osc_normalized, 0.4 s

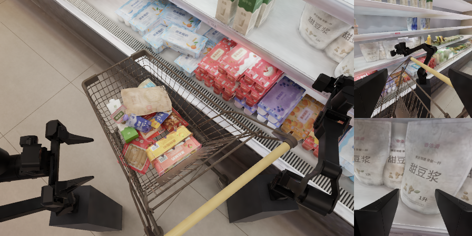R 321 -634 460, 75 -66 -11, -65 -75 6, 49. L 29 192 649, 7 -100 -1, -100 -7 -5, 82. Camera -151 3 1206, 44 -3 -90, -6 -100 0

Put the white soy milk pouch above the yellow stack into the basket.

[-0.364, -0.043, 0.281, -0.178, -0.054, 0.065, -0.99, 0.000, 0.000, 0.000, 0.000, 0.000, 0.000, -0.89]
